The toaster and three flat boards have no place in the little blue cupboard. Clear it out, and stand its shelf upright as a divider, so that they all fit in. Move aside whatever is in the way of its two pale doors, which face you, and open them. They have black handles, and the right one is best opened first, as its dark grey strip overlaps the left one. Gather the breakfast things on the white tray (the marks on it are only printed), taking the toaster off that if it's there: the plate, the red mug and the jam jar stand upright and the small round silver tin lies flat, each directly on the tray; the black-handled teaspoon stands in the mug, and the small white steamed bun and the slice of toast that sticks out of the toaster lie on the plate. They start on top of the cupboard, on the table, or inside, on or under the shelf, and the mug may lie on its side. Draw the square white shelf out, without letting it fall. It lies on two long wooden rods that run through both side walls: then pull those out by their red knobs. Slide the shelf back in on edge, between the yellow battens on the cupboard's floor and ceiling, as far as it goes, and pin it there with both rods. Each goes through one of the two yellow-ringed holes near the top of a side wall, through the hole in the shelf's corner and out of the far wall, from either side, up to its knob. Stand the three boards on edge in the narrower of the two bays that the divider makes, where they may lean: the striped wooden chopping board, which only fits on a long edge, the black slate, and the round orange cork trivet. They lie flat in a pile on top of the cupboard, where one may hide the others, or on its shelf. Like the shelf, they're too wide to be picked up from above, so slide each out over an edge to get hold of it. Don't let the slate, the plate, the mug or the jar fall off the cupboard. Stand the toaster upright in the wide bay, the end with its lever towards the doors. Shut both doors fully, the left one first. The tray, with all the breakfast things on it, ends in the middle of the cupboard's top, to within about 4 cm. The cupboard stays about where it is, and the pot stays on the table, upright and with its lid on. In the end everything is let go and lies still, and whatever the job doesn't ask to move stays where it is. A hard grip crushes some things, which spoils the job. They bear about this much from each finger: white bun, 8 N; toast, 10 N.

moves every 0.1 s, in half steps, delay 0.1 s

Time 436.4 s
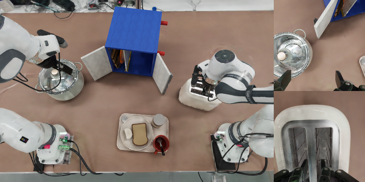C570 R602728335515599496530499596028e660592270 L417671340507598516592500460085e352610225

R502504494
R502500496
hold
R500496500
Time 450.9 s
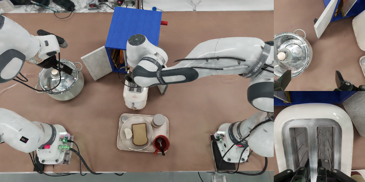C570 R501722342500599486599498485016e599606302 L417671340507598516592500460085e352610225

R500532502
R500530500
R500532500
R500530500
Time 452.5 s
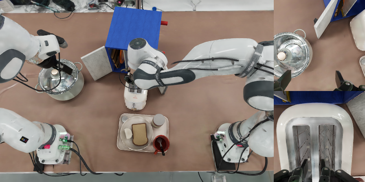C570 R501728342499599487599499487028e598607304 L417671340507598516592500460085e352610225

R498504496
R494502496
R494500496
R494500496
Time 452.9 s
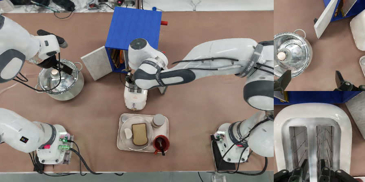C570 R501728342499599486599500487028e598607304 L417671340507598516592500460085e352610225

R496502498
R496502500
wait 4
R498498502512500498500
R498498502522500496500
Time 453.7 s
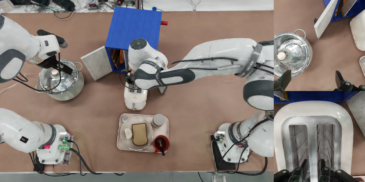C570 R501729342498599486599500487028e598607303 L417671340507598516592500460085e352610225

R500498502532500494500
R506498500540502492500
R510496500542504492500
R510490502544504493500
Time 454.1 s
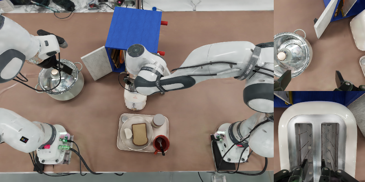C570 R500730342501600500599499487028e597607301 L417671340507598516592500460085e352610225

R510486502544502495500
R510484502544502495500
R510484504544502497500
R510484502544502497500
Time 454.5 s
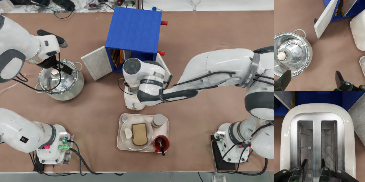C570 R500730342504598519599498487028e595606296 L417671340507598516592500460085e352610225

R510484502544502497500
R510484500542502498500
R510486500542502496500
R510486498542500496500
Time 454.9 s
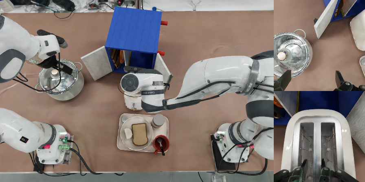C570 R500729343506593537599499486028e594606292 L417671340507598516592500460085e352610225

R510486498542500496500
R510488502542502496500
R510488506540502496500
R508490512538502496500
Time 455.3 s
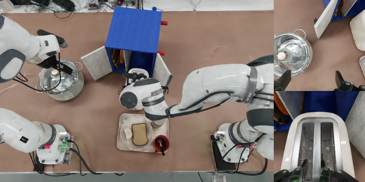C570 R500729341508585552599499487028e593606288 L417671340507598516592500460085e352610225

R508490514534502496500
R506490514530502498500
R504492514526502498500
R502492516524502500500
